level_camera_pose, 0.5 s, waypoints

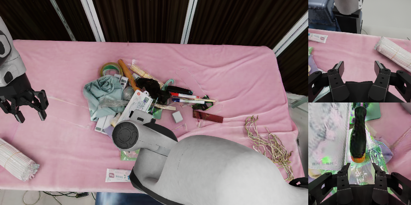R -45 816 161, 7 98 18, 93 0 -36, 41. L -390 625 188, 7 82 -56, -99 0 -12, 59. Camera 859, 1 93 36, 100 -1 0
R489704290507598518593500464041 L403656297507582444401500488059

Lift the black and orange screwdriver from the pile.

R487705291508598519593500463041 L403656297507582443401500488060
